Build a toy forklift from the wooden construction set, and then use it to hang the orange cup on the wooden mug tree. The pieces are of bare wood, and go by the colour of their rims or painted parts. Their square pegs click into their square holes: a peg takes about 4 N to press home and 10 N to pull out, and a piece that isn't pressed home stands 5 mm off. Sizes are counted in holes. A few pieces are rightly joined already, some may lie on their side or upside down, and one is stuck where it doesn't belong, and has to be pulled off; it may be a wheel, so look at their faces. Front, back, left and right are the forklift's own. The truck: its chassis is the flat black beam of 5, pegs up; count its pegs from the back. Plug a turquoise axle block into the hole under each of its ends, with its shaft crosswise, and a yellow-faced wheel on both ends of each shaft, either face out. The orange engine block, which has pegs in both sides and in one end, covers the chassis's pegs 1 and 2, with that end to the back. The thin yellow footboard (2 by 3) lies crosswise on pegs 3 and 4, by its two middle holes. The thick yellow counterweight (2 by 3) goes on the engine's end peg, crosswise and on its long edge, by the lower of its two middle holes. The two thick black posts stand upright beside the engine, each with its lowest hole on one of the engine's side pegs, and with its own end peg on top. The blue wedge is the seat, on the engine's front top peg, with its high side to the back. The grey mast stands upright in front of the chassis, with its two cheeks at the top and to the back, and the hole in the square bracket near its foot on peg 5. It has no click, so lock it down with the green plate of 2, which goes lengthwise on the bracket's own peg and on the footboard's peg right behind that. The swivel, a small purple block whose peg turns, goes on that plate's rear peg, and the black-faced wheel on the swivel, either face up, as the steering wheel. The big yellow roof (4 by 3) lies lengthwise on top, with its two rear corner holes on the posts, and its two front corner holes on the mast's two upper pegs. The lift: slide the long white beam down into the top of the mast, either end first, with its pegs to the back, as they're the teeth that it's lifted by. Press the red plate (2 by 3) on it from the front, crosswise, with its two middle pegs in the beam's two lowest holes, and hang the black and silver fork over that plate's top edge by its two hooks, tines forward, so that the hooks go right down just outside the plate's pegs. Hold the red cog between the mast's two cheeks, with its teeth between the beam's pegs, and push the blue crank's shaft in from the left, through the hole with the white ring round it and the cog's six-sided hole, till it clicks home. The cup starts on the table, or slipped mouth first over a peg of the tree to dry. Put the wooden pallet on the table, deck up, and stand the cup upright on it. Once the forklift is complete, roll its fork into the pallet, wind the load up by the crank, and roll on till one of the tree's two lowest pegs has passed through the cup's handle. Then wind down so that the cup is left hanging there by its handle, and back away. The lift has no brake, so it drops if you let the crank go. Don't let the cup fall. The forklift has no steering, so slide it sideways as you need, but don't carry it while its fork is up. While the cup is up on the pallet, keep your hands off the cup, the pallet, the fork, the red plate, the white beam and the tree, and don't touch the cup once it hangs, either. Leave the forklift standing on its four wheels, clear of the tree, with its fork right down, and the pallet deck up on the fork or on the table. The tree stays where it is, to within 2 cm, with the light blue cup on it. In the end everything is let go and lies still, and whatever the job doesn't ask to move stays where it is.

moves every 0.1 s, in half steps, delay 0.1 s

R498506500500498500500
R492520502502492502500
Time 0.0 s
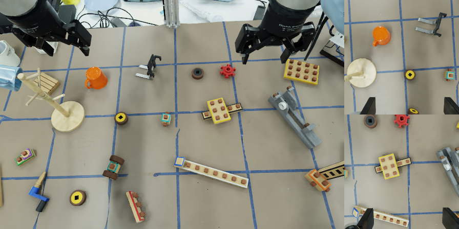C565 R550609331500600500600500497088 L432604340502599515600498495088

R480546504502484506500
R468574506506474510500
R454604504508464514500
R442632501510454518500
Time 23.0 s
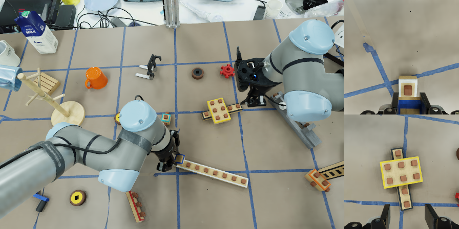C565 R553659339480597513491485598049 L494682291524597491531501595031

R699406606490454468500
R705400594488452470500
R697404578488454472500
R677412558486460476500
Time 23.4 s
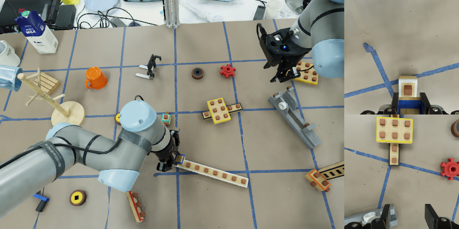C565 R576648352491599507472490595049 L494682291524597491531501595031

R646426543488466482500
R608446527490476488500
R570466515494484492500
R540480508496492496500
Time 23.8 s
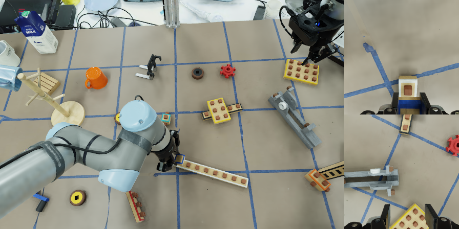C565 R594639358498600502457498590049 L494682291524597491531501595031

R520490504
R510496500
R504500500
hold
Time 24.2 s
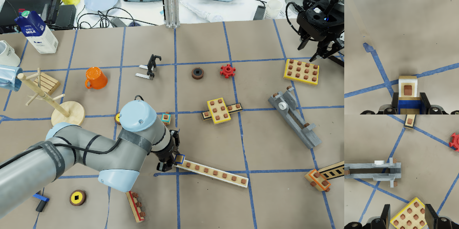C565 R598637359499600500455499589049 L494682291524597491531501595031

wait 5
L508498504
L530496512500506500490
L566490523500514500490
L612486531498522500490
L662484536498530500490
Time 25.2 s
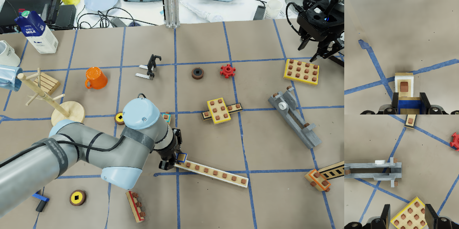C565 R598637359499600500455500589049 L497682293524597491533501595031

L708482532498538500490
L750484519500544500490
L704490508500536500490
L726494488500540500490
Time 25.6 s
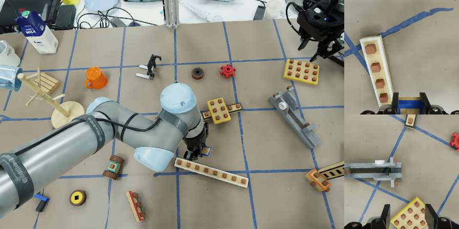C565 R598637359500600500455500589049 L520679297523596487546501589031

L744500466500542500490
L698502466500534500490
L719506442500538500490
L729510418498540502490
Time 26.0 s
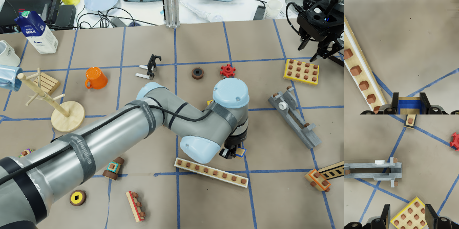C565 R598637359499600500455500589049 L547679295521596484559501581031

L743516392498542502490
L693514406498534502490
L683518394500532500490
L661518392500530500490
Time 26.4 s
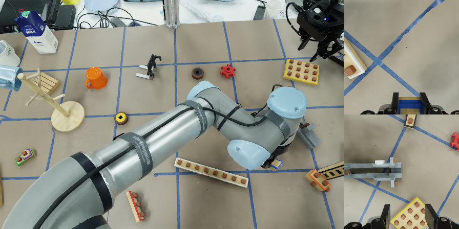C565 R598637359499600500455500589049 L573680285517596480571502570031

L643518395500528500490
L613516411500522500490
L575512437500516500490
L544510462500510500490
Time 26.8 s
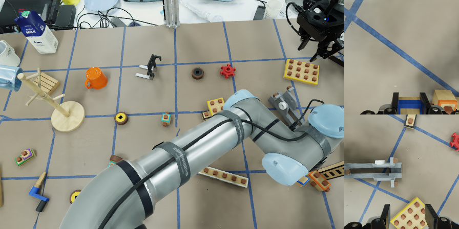C565 R598637359499600500455500589049 L590682274515596478579501562031

L522506478
L512504488
L506504492
L504504494
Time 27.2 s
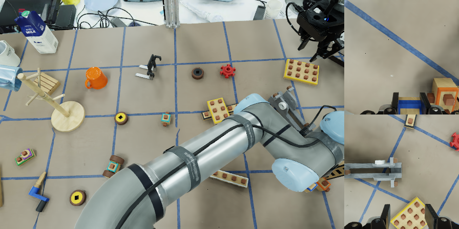C565 R598637359499600500455500589049 L594682271515596478580501559031

L502504496
hold
hold
hold
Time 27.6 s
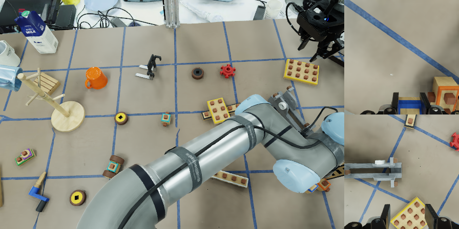C565 R598637359499600500455500589049 L595683270514596478581502559031

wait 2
L506498506
L512498510
L518498514
L522500518
L524500520
L526500520
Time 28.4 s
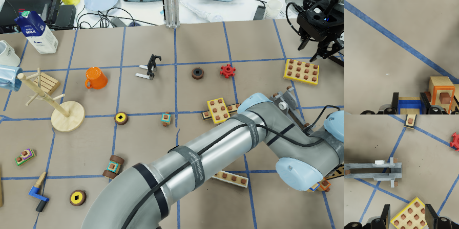C565 R598637359499600500455500589049 L597683271514596478581502559031

L526500520
L526500520
L526500520
L526500520
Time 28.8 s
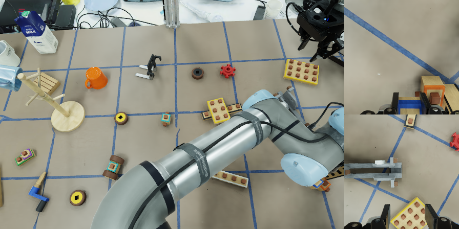C565 R598637359499600500455500589049 L600683273514596478581502559031

L526500520
L526500520502498500490
L526500520
L524500520
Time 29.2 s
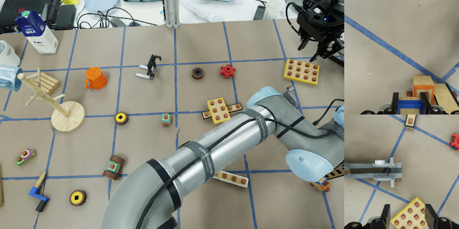C565 R598637359499600500455500589049 L603683275515596478581501559031

L524500518
L522500516
L520500514
L514504510
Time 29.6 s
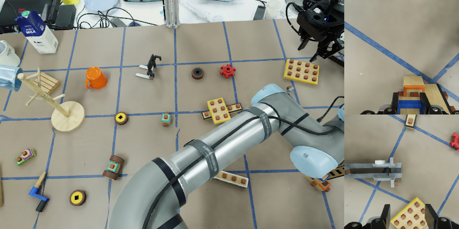C565 R598637359499600500455500589049 L606683278515597479580501560031

L510506506
L506508504
L502508502
L500508502
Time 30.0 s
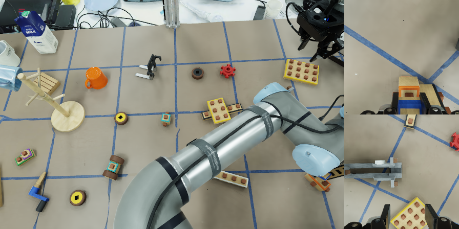C565 R598637359499600500455500589049 L607683279515597479580501560031

L500508502
L500510502
L500512500
L500512500
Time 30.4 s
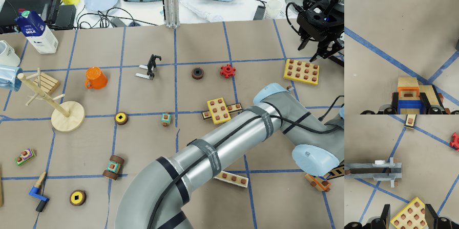C565 R598637359499600500455500589049 L608684279515597479580501560031

L498512500
L498512500
L498514500
L500500500
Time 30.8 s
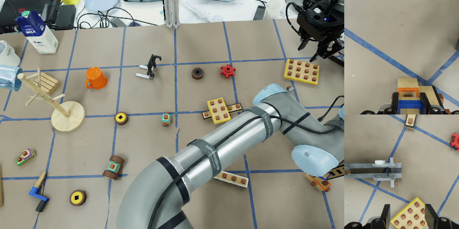C565 R598637359499600500455500589049 L608684279515597479580500560031

hold
hold
hold
hold
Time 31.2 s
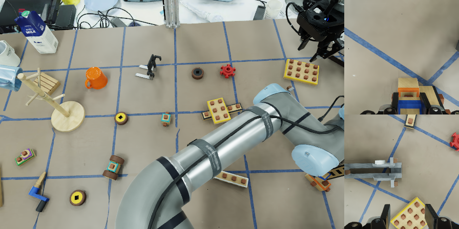C565 R598637359499600500455500589049 L608684279515597479580501560031

hold
L500496500
L500492500
L500492500
L500494500
L500494500
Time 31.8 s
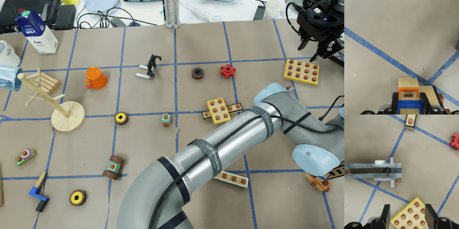C565 R598637359499600500455500589049 L608684279514597479580501560031

L500496500
L500496500
L500496500
L500496500
L500496500
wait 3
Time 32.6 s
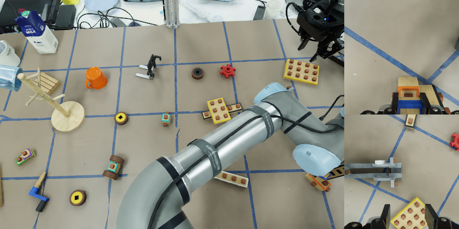C565 R598637359499600500455500589049 L608683279515597479580501560031

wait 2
L498502502
L496504502
L496506502
L496508502
L498508504
L498508504
L498508504
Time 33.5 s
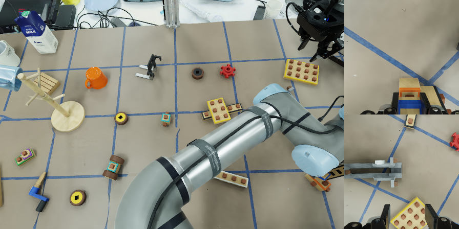C565 R598637359499600500455500589049 L607684279515597479580501560031

L498510502
L498512502
L498514502
L500512502
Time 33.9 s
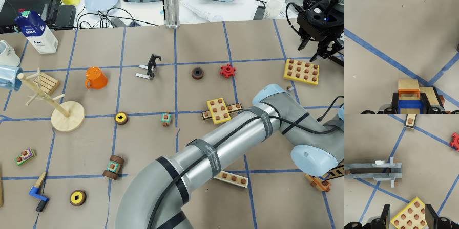C565 R598637359499600500455500589049 L607685279515597479580501560031

L500512502
L498514502
L498514502
L498514500
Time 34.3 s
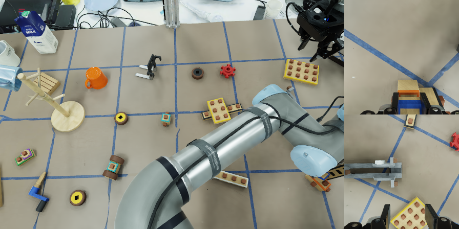C565 R598637359499600500455500589049 L607685279515597479580501560031

L498516500
L498514500
L498516502
L498516502
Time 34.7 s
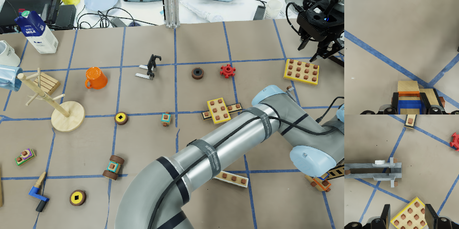C565 R598637359499600500455500589049 L607686279515597479580500560031

L498516502
L498516500
L498518500
L498516500
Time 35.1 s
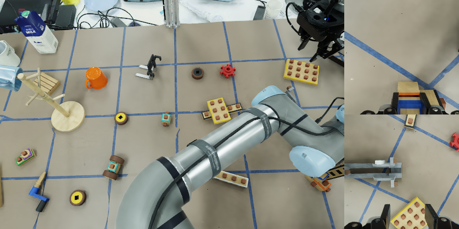C565 R598637359499600500455500589049 L607687279515597479580500560031

L498512502
L498510502
L500500500
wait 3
L500502500
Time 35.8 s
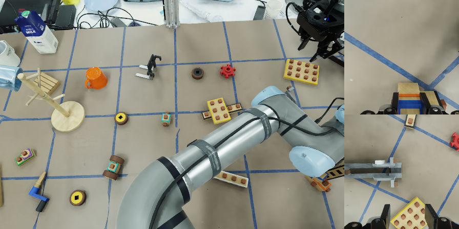C565 R598637359499600500455500589049 L607687279515597479580501560031

hold
L500504500
L500506500
L500508500
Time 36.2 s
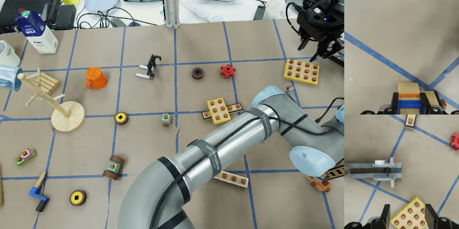C565 R598637359499600500455500589049 L608687279515597479580501560031

L500508500
L498510500498502500490
L498510498
L498510498
L498510498
L500500500500500500490
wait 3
L500500500500500500514
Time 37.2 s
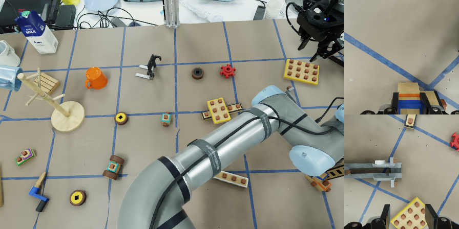C565 R598637359499600500455500589049 L608687279515596478581501559031

L500500500500500500507
L500500500500500500507
L500500500500500500507
L500500500500500500507
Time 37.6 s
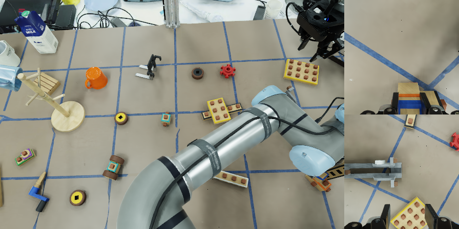C565 R598637359499600500455500589049 L608687279515596478581501559037

hold
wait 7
L496472506
L490442514
L490444512
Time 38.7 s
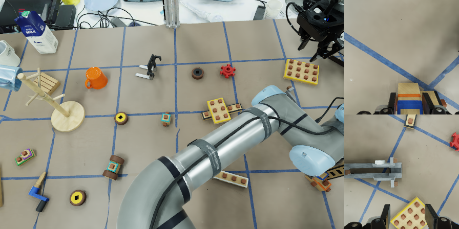C565 R598637359499600500455500589049 L607687279515596478581501559038

L492448512
L496464508
L498478506
L500486504
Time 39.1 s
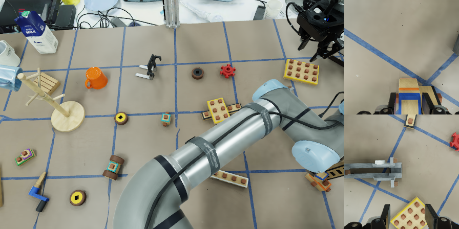C565 R598637359499600500455500589049 L607682280515596478581501559038

L500490504
L500494502
hold
hold
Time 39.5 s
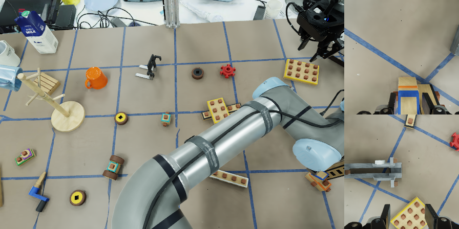C565 R598637359499600500455500589049 L606680281515596478581501559038

hold
hold
L500504500
hold
L500504498
L500504498
L500504498
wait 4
L488500512500496502500
L458492546500484504500
L411480595498468508500
L352462654498446512500
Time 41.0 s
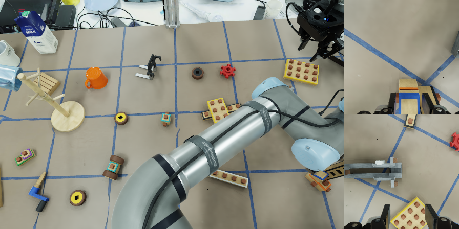C565 R598637359499600500455500589049 L605681282514597478579502561038

L288446698496426516500
L318454664498436514500
L268450678496424518500
L323460628498442514500
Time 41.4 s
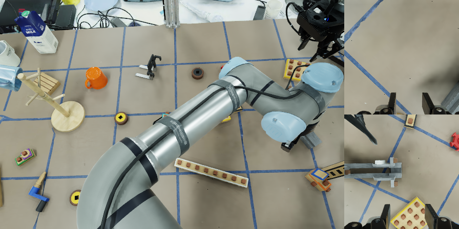C565 R598637359499600500455500589049 L585676302514597480561507579038

L267456640496426516500
L319464604498444512500
L257460614496426516500
L311468584496442512500
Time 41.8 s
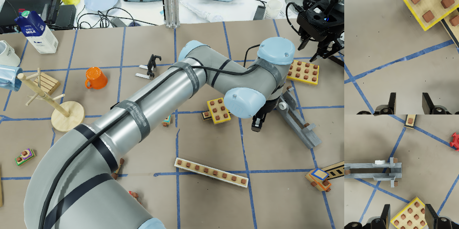C565 R598637359499600500455500589049 L560672318512598482537512592038

L253466587494426516500
L309474562496442512500
L259472558496428516500
L226474545494418518500
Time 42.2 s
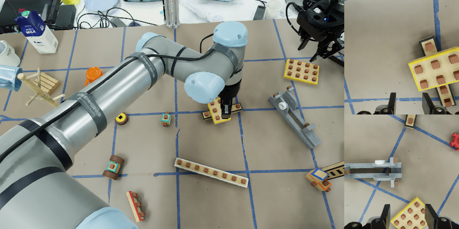C565 R598637359499600500455500589049 L534669328511598483510516598038

L274478530496432514500
L260482516494428514500
L274486500494430514500
L292488490496436514500
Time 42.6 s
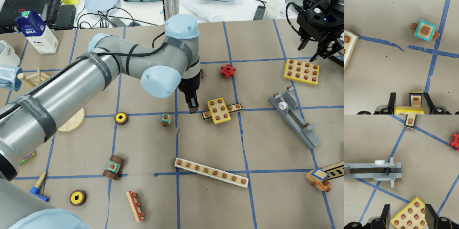C565 R598637359499600500455500589049 L505667332510598484479518596038

L332492486496448512500
L386492487498464508500
L432494493500478504500
L464494496500488502500
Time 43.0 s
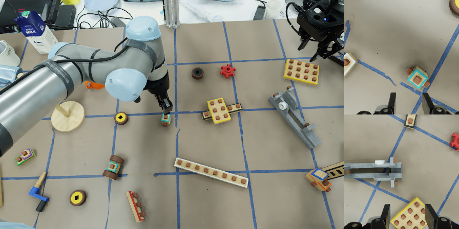C565 R598637359499600500455500589049 L484666331508598484457518588038

L482494500
L490494500
L494494502
L496496502
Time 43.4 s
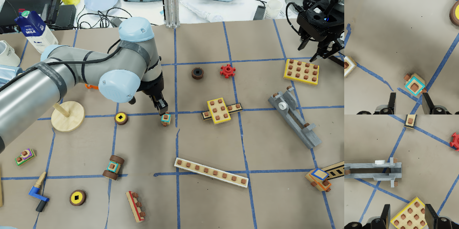C565 R598637359499600500455500589049 L481666330508598484453518587038

L498496502
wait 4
L486500496500496500500
L440502487498480504500
L376506467496458508500
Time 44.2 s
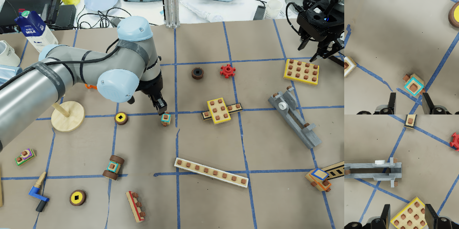C565 R598637359499600500455500589049 L480665330508598484453518586038

L305512436492432514500
L247520395488406520500
L289520406490420516500
L269530368488406518500
